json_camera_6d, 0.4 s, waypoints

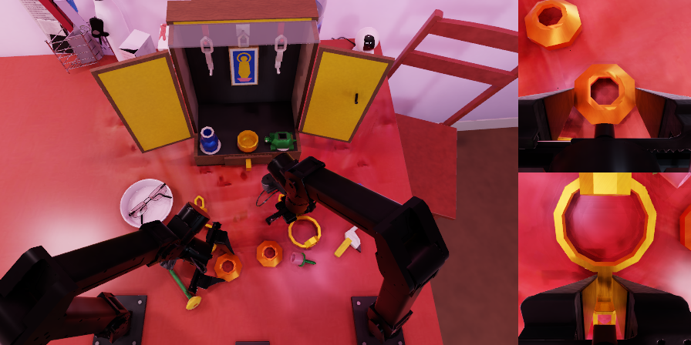R 92 112 875, -1 43 90, -86 46 -23, 14. L -82 236 822, 60 50 63, -30 86 -41, 66. Camera 861, 2 -43 -90
{"right": {"position": [0.092, 0.112, 0.875], "rotation": [0.518, 0.774, -0.365, -0.855, 0.462, -0.235], "gripper": 0.014}, "left": {"position": [-0.082, 0.236, 0.822], "rotation": [0.745, -0.056, -0.665, -0.299, 0.863, -0.407], "gripper": 0.066}}

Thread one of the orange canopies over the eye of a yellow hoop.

{"right": {"position": [0.092, 0.096, 0.842], "rotation": [0.518, 0.776, -0.361, -0.855, 0.462, -0.235], "gripper": 0.000}, "left": {"position": [-0.080, 0.220, 0.788], "rotation": [0.742, -0.056, -0.668, -0.299, 0.864, -0.405], "gripper": 0.025}}
